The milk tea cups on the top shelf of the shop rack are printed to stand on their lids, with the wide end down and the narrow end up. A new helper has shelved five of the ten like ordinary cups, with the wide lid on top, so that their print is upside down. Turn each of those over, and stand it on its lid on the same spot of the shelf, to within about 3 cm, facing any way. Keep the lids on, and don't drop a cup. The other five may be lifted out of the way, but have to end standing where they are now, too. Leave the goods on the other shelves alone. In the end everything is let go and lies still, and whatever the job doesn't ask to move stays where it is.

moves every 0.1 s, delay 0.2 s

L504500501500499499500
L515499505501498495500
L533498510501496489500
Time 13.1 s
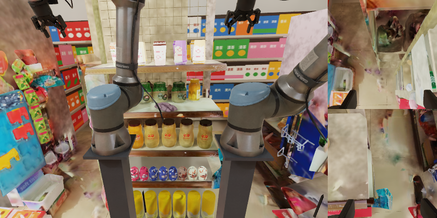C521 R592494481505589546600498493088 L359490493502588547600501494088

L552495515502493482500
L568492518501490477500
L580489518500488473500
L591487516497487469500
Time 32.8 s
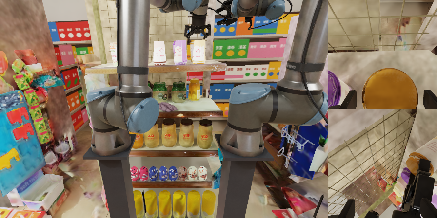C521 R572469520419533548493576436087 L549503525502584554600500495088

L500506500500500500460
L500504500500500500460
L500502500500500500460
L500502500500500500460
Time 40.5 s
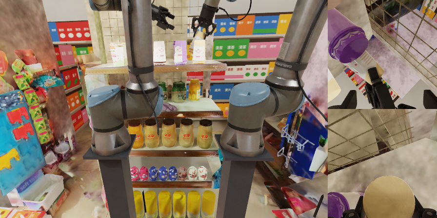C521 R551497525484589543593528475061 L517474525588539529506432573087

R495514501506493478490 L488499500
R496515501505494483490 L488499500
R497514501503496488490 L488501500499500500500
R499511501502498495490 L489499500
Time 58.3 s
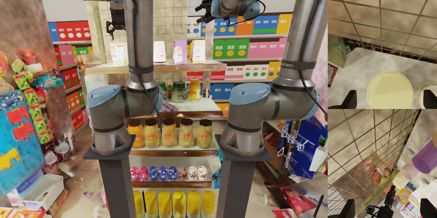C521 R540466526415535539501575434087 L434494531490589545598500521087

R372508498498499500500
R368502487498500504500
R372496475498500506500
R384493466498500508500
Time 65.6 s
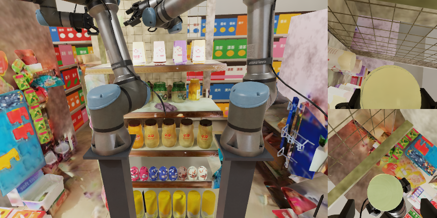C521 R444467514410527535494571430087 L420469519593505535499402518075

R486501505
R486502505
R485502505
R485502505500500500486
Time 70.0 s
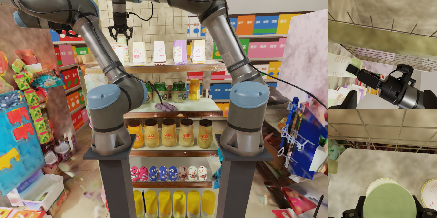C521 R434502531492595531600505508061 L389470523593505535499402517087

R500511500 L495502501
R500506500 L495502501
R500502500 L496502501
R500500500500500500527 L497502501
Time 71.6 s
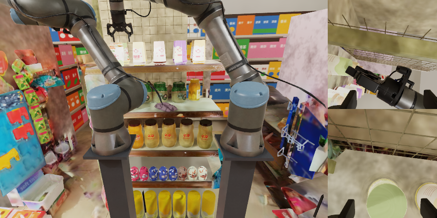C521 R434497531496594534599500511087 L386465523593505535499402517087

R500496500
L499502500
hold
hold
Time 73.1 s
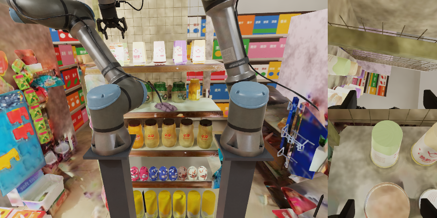C521 R433495501502590543600499498087 L385464523593505535499402517087

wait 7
R500505500
R500511500
R500515500
R500515500
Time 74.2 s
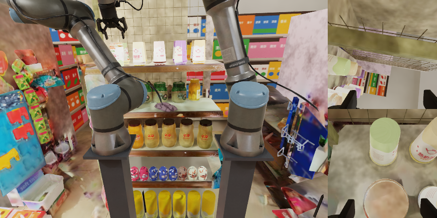C521 R433496500502590543600499497087 L385464523593505535499402517087

R500514500
R500514500
R500514500
R500515500
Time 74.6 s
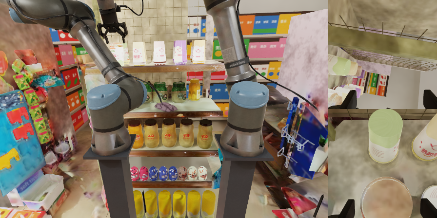C521 R434502500502590543600499497087 L385464523593505535499402517087

R500512501
R499509501
R499505500500500500460
R499503500500499500460
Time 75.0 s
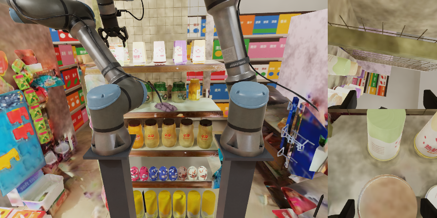C521 R434506500502590543600500497087 L385464523593505535499402517087

R500502500500499500460
R500501500500499500460
R500496500500500500460
R500491500500500500460
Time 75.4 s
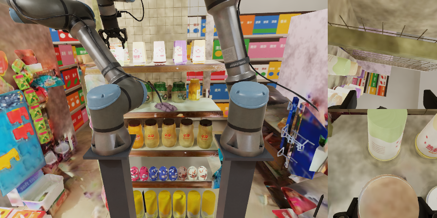C521 R433507500501590544600500497076 L385464523593505535499402517087

R499487501499502505490
R498487501497504510490
R497486503495507517490
R498486503494508519490
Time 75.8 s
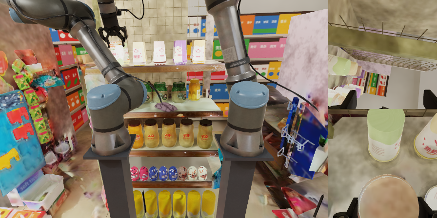C521 R433504501499590543600503496076 L385464523593505535499402517087

R498487505494509520490
R498487505494508520490
R497487506494508520490
R497488506494508520490
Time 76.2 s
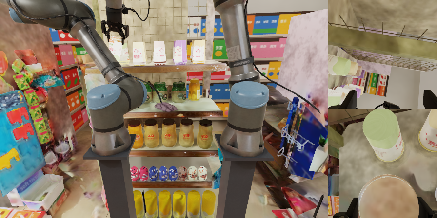C521 R433499502482591537596525485076 L385464523593505535499402517087

R497488507494508520490
R497489508494508520490
R497488509494508520490
R497489509494509520490
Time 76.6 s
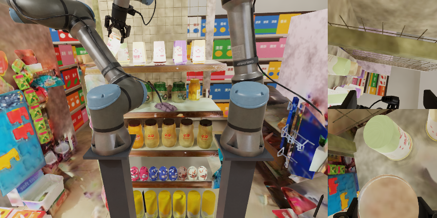C521 R431494505461586533583548472076 L385464523593505535499402517087

R497489509494509520490
R497489508494508520490
R497488508494508520490
R497488508495508520490
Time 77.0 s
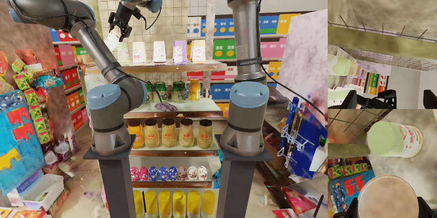C521 R430491507446578532568562461076 L385464523593505535499402517087

R497488508494509520490
R497488508494508520490
R498487507494508520490
R498487506495508519490
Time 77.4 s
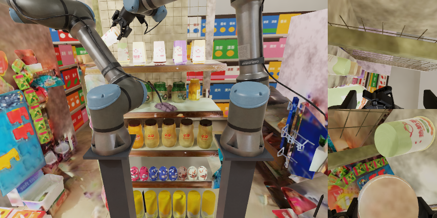C521 R429486511430563533543574448076 L385464523593505535499402517087

R498488505494508519490
R498487504494508520490
R498487503494508520490
R499487502494508520490
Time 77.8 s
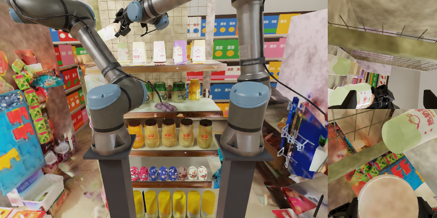C521 R428482512421549536521578441076 L385464523593505535499402517087

R499492502496505512490
R499498500498502505490
hold
hold
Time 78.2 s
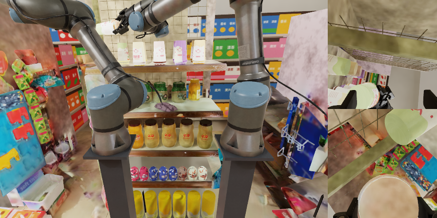C521 R428478513415535540500576435076 L385464523593505535499402517087

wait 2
L504503498498500500500
L509506497496500500500
L514508495494500500500
L515506494494500501500
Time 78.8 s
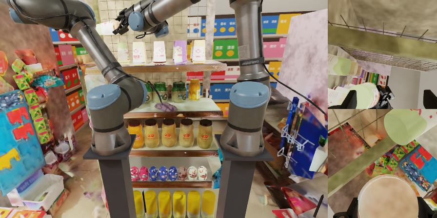C521 R428478513416535540500576435076 L386465523593505535498402519087

L515506494494499501500
L515506494494499501500
L515507495494499500500
L514507495494500500500
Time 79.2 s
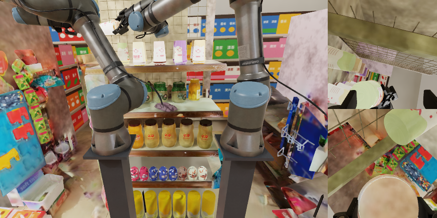C521 R428478513415535540500576435076 L391468521593509536498404527087

L514507495495500500500
L515506494495500501500
L515507494494499501500
L514506495494499501500
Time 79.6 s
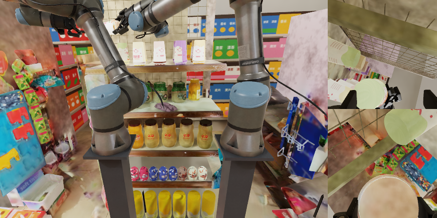C521 R428478513415535540500576435076 L396471519593511535498406534087

L514507495494499500500
L514507495495500500500
L515507494494500500500
L514506495494500501500
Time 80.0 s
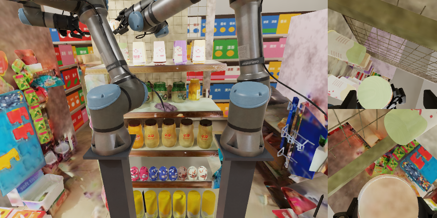C521 R428478513415535540500576435076 L400474518593513535498408540087

L514506494494499501500
L514507494494499501500
L516505496495499500500
L517502498494500500500
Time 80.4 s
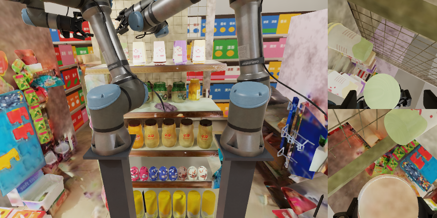C521 R428478513415535540500576435076 L405477515592517535498412548087

L518500499497500500500
L517500499
L517500499500500501486
L517500499500500501486
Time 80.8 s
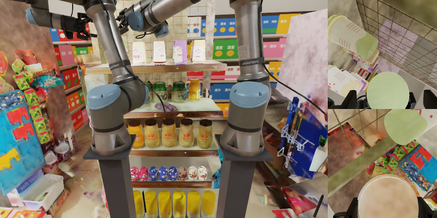C521 R428478513415535540500576435076 L410478515592518534498415552087

L514499499500500501486
L511499499
L506499499500500500460
L504499499500500500460
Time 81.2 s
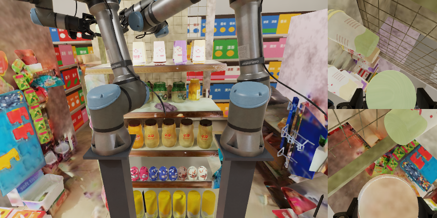C521 R428478513415535540500576435076 L415478515592519534498415552073

L502499500500500500460
L502499500500500500460
R500500500500500500514 L501499500500500500460
R500500500500500500512 L501499500500500500460
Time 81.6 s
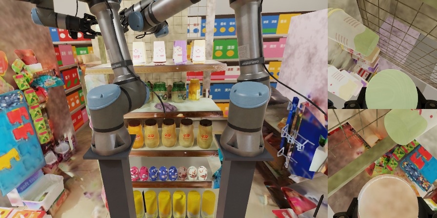C521 R428478513416535540500576435076 L416478514592519534498415552061

R505500499500500500512
R510499499500500500508
R516499498 L496501500
R518498499 L492502501
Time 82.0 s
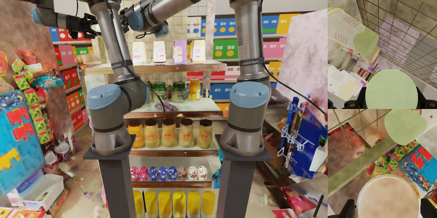C521 R429478513415535540500576435087 L416478514592519534498415552061

R518499499 L494508499503502507490
R518499499 L499513498505503515490
R518499499 L504516496507504520490
R518499499 L506514495506504520490
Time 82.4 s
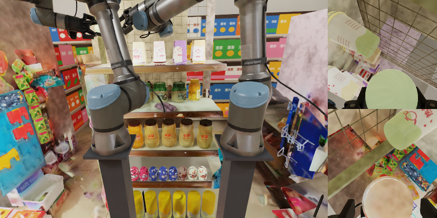C521 R435477513415535540500576435087 L415480514591525533506413549061

R518498499 L508513494506505520490
R518499499 L509512493506505520490
R517499498 L510511493507505520490
R516500499 L509511493507504520490
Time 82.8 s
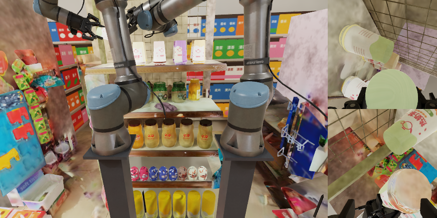C521 R440477512415535540500576435087 L417485513585543531527414543061

R515499499 L510510493507504520490
R515499499 L510510493506504520490
R513499499 L510509492506505520490
R512500499 L510509492506504521490
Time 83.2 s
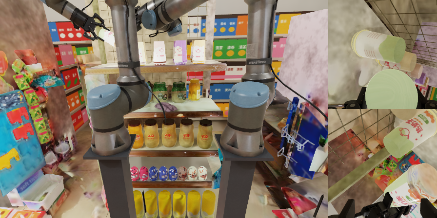C521 R446476512415535540500576435087 L421489510572562531553422532061

R511500499 L510509492507504520490
R510500499 L510509493507504520490
R509499499 L510509493506505520490
R508500500 L510508493506505520490
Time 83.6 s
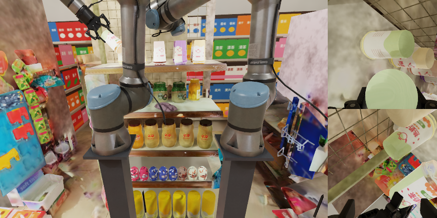C521 R449476511415535540500576435087 L425492507556576534573436523061

R508501500 L510509492506505520490
R508501500 L509509492507504520490
R507500499 L509509493507504520490
R506500499 L509509494507504520490
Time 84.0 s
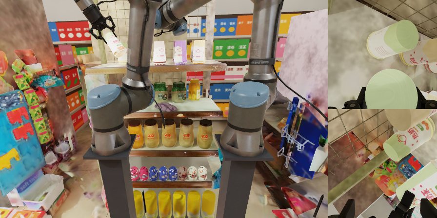C521 R451476511415535540500576435087 L428495505540584536587453515061

R506500500 L509510494506505520490
R506500500 L508511494506504520490
R505500500 L507512494506504520490
R504501499 L506513495507504520490
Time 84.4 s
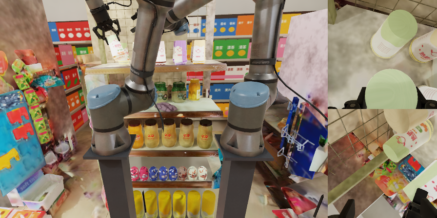C521 R453476511415535540500576435087 L431498502520589542597475507061

R504501500 L505514497505504516490
R505500500 L503515498504503511490
R504500500 L501512499501501505490
R504500499 L500510499
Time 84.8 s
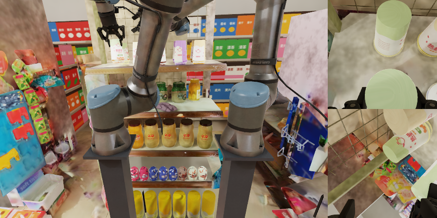C521 R454476511415535540500576435087 L433502501502588548600497501061

R503501499 L500506500
R503500500 L500506501
R503501500 L500503501500500500527
R503500500 L499502500500500500527
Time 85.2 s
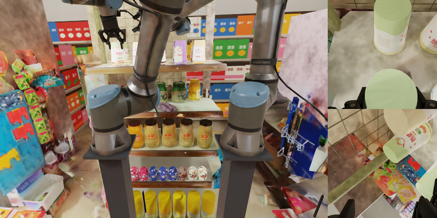C521 R455476511415535540500576435087 L434506500499587549600500501061

R503500500 L499501500500500499527
R503500500 L499499500500500499523
R503497500 L500493500500500500509
R502494500 L499487500
